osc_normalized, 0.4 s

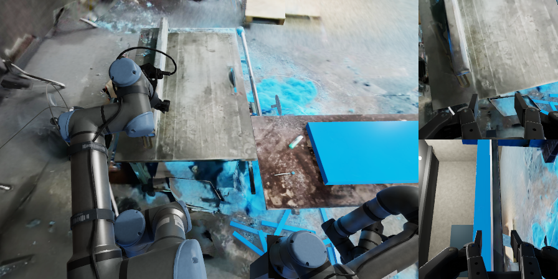R 282 -749 666, 89 -45 0, 0 -1 -100, 40. L 400 268 1047, 41 -3 -91, -8 -100 0, 50. Camera -179 24 1732, 56 4 -83, 10 -99 2

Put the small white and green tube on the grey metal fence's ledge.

[-0.109, -0.065, -0.001, 0.016, 0.012, 0.001, 0.08, 0.178, -0.661, -0.306, 0.041, 0.098, -0.157, -0.13]
